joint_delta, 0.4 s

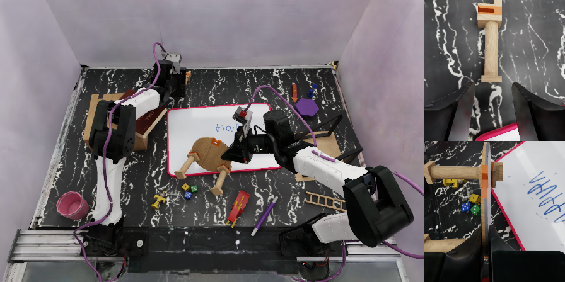R joints 28 79 39 9 -47 2, 245 -35 146, 18 91 -37, 86 -33 -40, 5. L joints -15 132 97 1 0 -6, 592 139 64, 80 -22 -56, -20 -98 9, 46. Camera -168 12 930, 51 -1 -86, 0 -100 1

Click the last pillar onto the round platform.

R500500500500500500495 L493538531548474538501
